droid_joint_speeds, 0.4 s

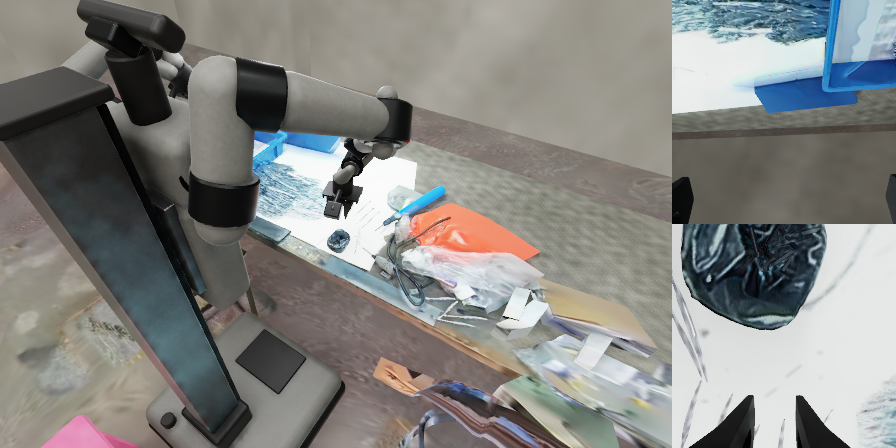R joints -69 26 -93 -78 -56 -43 -36, 386 -85 67, 0 0 -100, -29 96 0, 19. L joints 51 78 114 -141 18 -68 -87, 276 249 362, 57 1 -82, 1 100 2, 89. Camera -274 -513 775, 60 41 -69, 57 -82 0

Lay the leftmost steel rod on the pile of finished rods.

[0.07, -0.18, 0.13, 0.29, 0.09, -0.06, -0.08, 0.77, 0.00, 0.00, 0.00, 0.00, 0.00, 0.00, 0.00, 0.01]
